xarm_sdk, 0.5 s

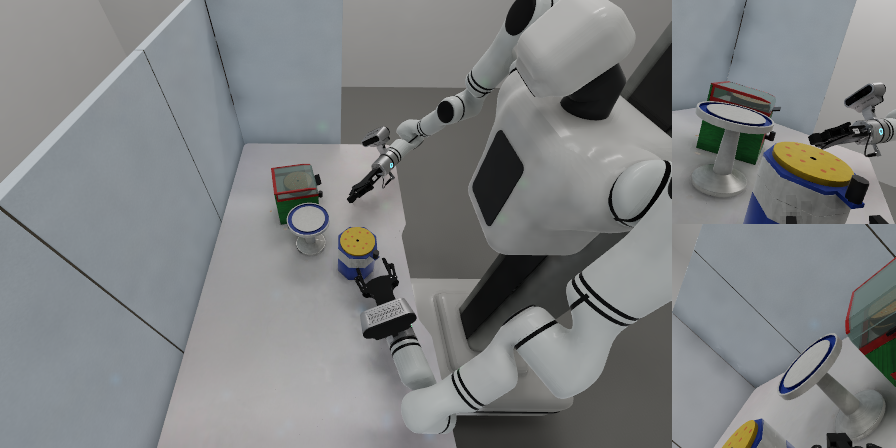R 336 -185 94, 63 76 -15, 48 -53 -69, 0. L 287 43 89, 22 -96 -19, -92 -27 28, 62. Camera 375 431 730, 0 -64 -77, -100 -1 0
right.set_servo_cartesian([336.1, -185.1, 94.0, -101.9, -44.8, -31.2])
right.set_gripper_position(0)
left.set_servo_cartesian([287.1, 42.8, 88.9, 124.5, -70.0, -20.2])
left.set_gripper_position(850)

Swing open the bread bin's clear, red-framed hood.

right.set_servo_cartesian([360.6, -209.3, 94.7, -98.0, -29.2, -49.4])
